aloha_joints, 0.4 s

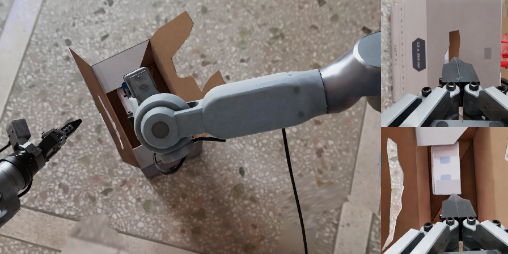R joints 2 68 -65 101 127 -12 75, 450 29 262, 37 6 -93, 16 -99 0, 0. L joints 51 -24 16 -98 -119 23 2, 462 174 272, 49 -68 -55, 10 -59 80, 0. Camera 131 32 1329, 23 -7 -97, -30 -95 0
[0.885, -0.424, 0.274, -1.703, -2.084, 0.397, 0.041, 0.00, 0.035, 1.194, -1.136, 1.759, 2.214, -0.213, 1.302, 0.00]

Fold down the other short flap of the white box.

[0.885, -0.424, 0.274, -1.703, -2.084, 0.397, 0.041, 0.00, 0.038, 1.156, -1.211, 1.923, 2.206, -0.090, 1.354, 0.00]
